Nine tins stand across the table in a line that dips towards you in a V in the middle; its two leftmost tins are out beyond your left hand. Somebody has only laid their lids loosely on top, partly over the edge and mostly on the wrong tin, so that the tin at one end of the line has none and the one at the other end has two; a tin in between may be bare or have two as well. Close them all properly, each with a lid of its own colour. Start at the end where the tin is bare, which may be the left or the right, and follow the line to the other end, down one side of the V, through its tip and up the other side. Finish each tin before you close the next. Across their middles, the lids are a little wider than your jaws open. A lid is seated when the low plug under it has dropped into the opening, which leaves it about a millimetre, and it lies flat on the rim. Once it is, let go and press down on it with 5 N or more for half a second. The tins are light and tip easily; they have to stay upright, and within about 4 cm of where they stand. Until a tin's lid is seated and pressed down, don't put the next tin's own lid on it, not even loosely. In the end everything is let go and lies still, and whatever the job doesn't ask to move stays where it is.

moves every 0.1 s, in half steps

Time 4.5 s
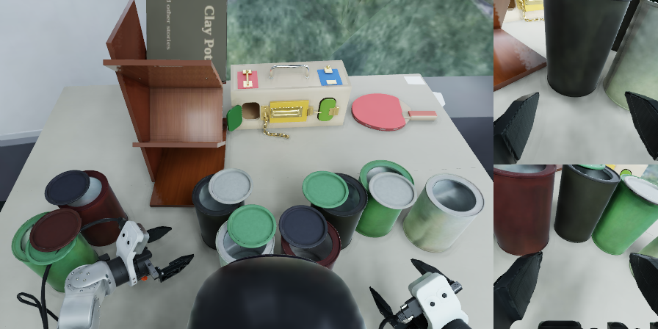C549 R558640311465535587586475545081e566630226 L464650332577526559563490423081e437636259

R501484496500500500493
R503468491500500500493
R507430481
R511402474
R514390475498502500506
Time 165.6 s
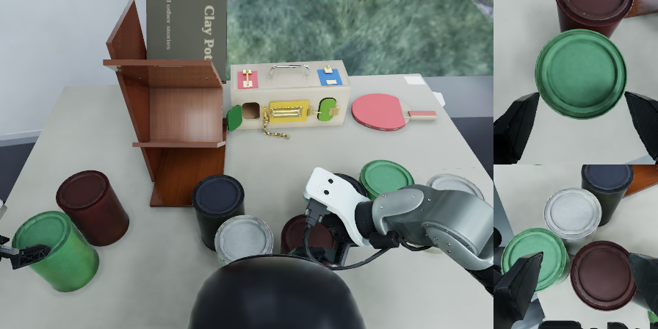C549 R517616318435571529542501591080e575590277 L402629320518578561597498475074e423586257

L501494506500500500460
L502496514500500500460
L506502519500500500460
L508504523500500500472
L506506521498500500489
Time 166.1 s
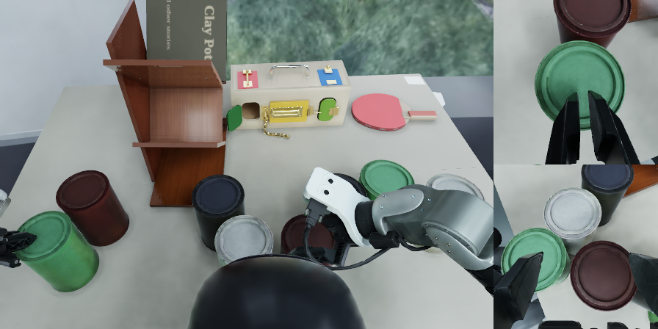C549 R517616318435571529542501591080e575590277 L403628323518577561597498474008e422588259

L505510515
L502516510
L499516506
L502520510
L502516510
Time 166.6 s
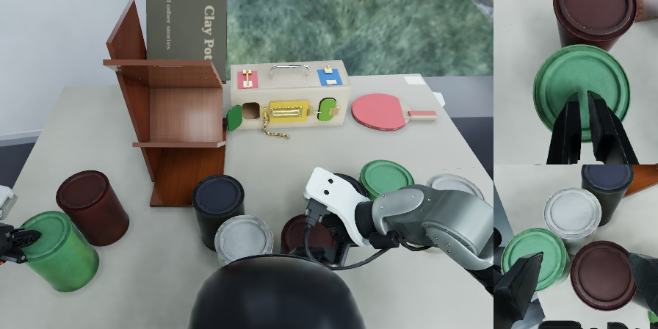C549 R517616318435571529542501591080e575590277 L403631326518578560597498474007e422590261

L501514508
L494512503
L490512500
L502514498
L514516498
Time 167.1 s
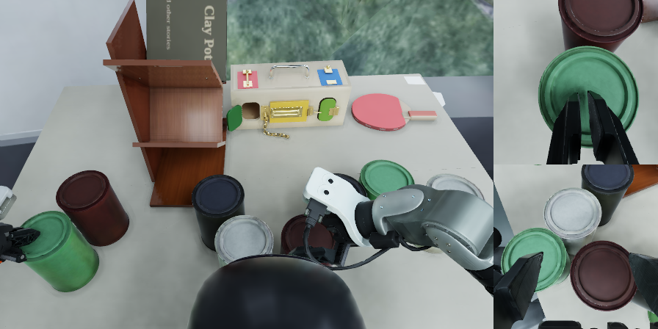C549 R517616318435571529542501591080e575590277 L402631326517577562597499474007e422590262

L524518498
L519522494
L513526492495500495500
L508528490495502495500
L506532487493502495500
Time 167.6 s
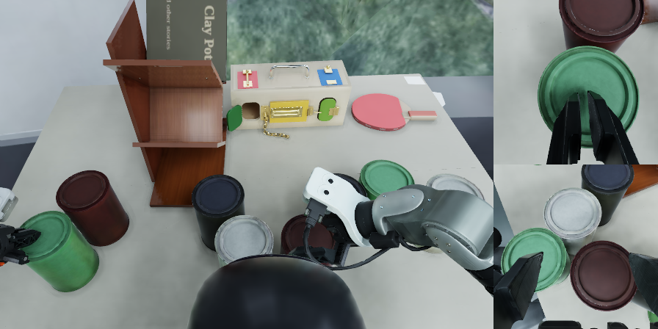C549 R517616318435571529542501591080e575590277 L402631326515576564597502475007e422589260

L503534485493502495500
L501534486491500496500
L503534485489500494500
L506534487489498494500
L506532487489498494500
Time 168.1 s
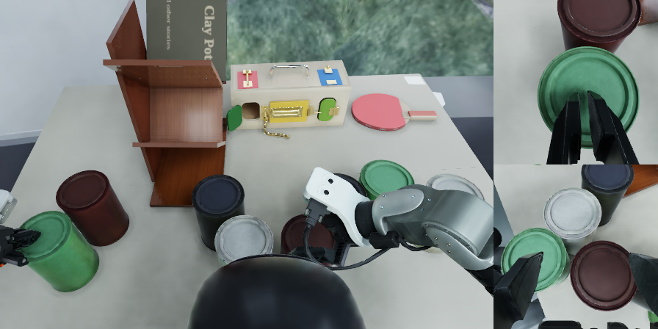C549 R517616318435571529542501591080e575590277 L402631326516574565596502474007e422589260

L506532487489498496500
L506534487487500496500
L506534487487500496500
L506532487487498496500
L508534486487498496500
L508534486487498496500
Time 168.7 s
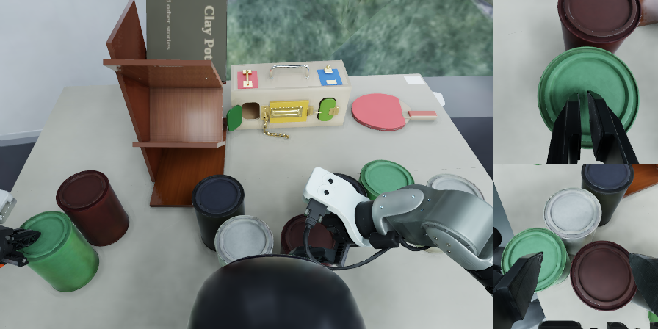C549 R517616318435571529542501591080e575590277 L402631326516574565597502474007e422589260

L506534487487498496500
L505534485487498496500
L505534485487498494500
L505534485487498494500
L504526489487500496500
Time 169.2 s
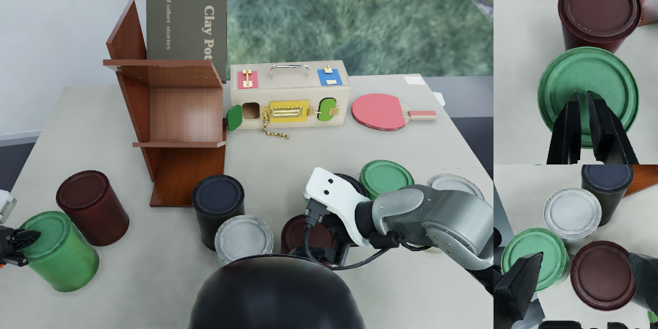C549 R517616318435571529542501591080e575590277 L402631326516574565597502474007e422589260

L506520491487500494500
L509502494487500496500
L510484498489500496500
L504464489495500497540
L497450482502500498540
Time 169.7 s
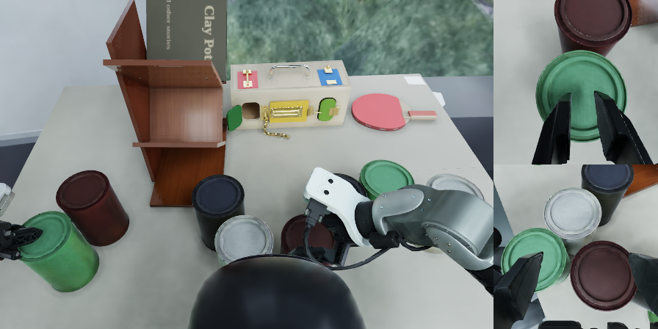C549 R517616318435571529542501591080e575590277 L403627325517577562597498475030e423588260

L487446451508500497540
L488444435513502496540
L497460448513504496529
L510482476509506492514
L510498490505504493500
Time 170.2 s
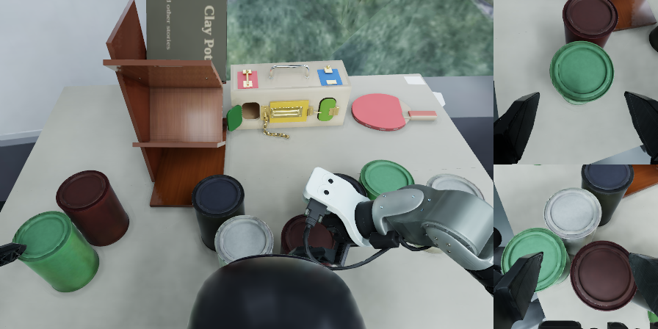C549 R517616318435571529542501591080e575590277 L400618315518572567597500475080e424581251

L501498486
L499498484504500497500
L500502488
L501504494
L504506499
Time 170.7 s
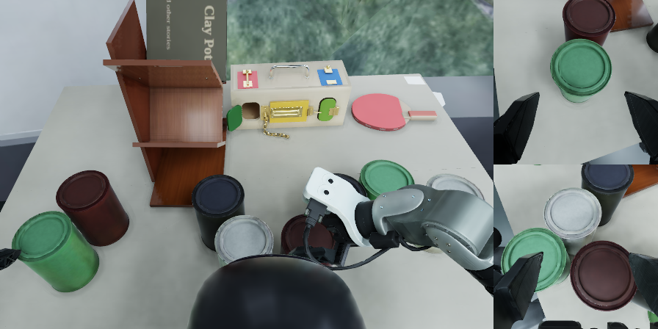C549 R517616318435571529542501591080e575590277 L400617313518571568597500475080e425580249

L504504499
L502504500
hold
hold
hold
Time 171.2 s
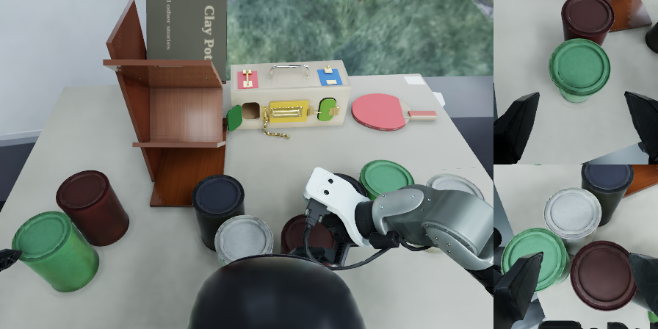C549 R517616318435571529542501591080e575590277 L400617312519571568597499475080e425580249

hold
hold
hold
hold
hold
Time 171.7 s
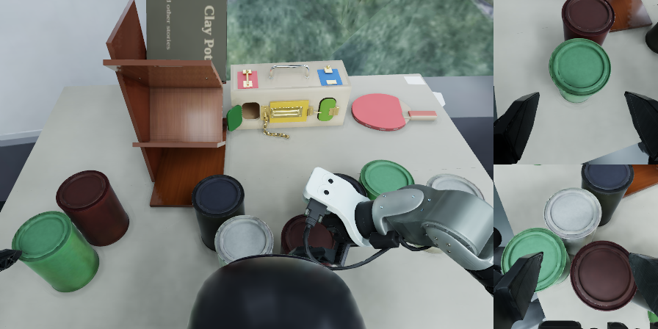C549 R517616318435571529542501591080e575590277 L400617312519571568597499475080e425580249

hold
hold
hold
hold
hold
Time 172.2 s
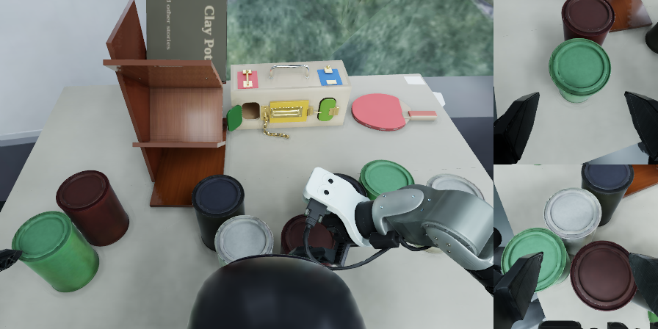C549 R517616318435571529542501591080e575590277 L400617312519571568597499475080e425580249

done
